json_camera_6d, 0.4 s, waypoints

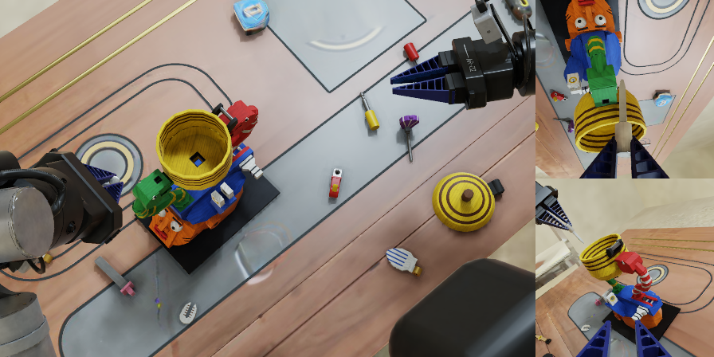R 182 -131 1034, -99 11 9, -1 -71 70, 20. L -198 6 955, 22 -13 97, -67 -74 6, 12. Camera 1201, 0 -34 -94
{"right": {"position": [0.182, -0.131, 1.034], "rotation": [-0.140, -0.697, -0.703, -0.010, -0.709, 0.705], "gripper": 0.020}, "left": {"position": [-0.198, 0.006, 0.955], "rotation": [-0.708, 0.663, 0.245, -0.672, -0.738, 0.056], "gripper": 0.012}}

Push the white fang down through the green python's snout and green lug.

{"right": {"position": [0.182, -0.131, 1.034], "rotation": [-0.140, -0.697, -0.703, -0.011, -0.709, 0.705], "gripper": 0.020}, "left": {"position": [-0.167, -0.014, 0.963], "rotation": [-0.574, 0.774, 0.266, -0.760, -0.625, 0.177], "gripper": 0.000}}
